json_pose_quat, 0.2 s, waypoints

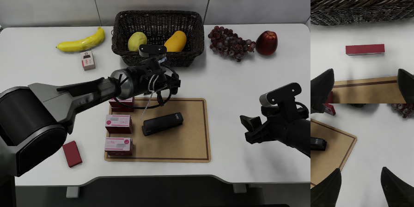R 238 -232 174, 61 28 -74, 42 -91 0, 54. L 388 3 79, 48 -5 -88, -11 -99 0, 83. Camera 2 -2 699, 45 1 -89, 1 -100 -1
{"right": {"position": [0.238, -0.232, 0.174], "rotation": [0.077, -0.910, -0.202, -0.355], "gripper": 0.054}, "left": {"position": [0.388, 0.003, 0.079], "rotation": [0.013, 0.967, -0.051, 0.250], "gripper": 0.083}}

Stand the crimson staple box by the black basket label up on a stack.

{"left": {"position": [0.394, 0.002, 0.077], "rotation": [0.008, 0.965, -0.029, 0.260], "gripper": 0.084}}
